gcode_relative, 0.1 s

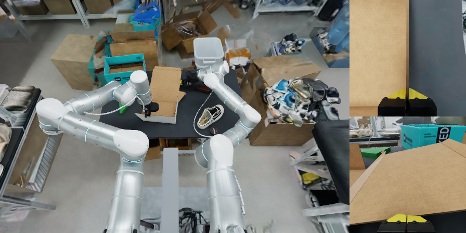R 973 -35 67, 11 84 -53, 99 -14 -1, 0. L 631 206 88, -1 0 -100, -99 13 1, 3. Camera -117 -18 1266, 53 2 -85, 0 -100 -2

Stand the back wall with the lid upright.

T1 G91 G1 X-2.7 Y0.3 Z5.2
T2 G91 G1 X0.0 Y0.0 Z-2.0 A0.0 B0.0 C0.0 S0.0
